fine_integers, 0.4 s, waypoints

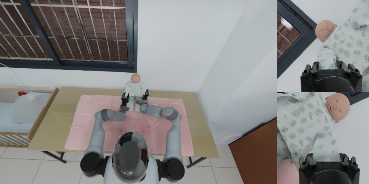R 817 -79 181, 97 -4 -25, 21 -40 89, 71. L 803 133 163, 99 -10 12, 2 -69 -72, 49. Camera -128 -20 1312, 64 2 -77, 5 -100 2
81692,-7911,18094,17297,10952,12981,7066,80319,13273,16327,-16140,7921,-19015,4850

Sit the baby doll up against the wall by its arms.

81759,-7565,18315,17344,10956,13026,3007,80439,13613,16465,-16145,7818,-18981,692
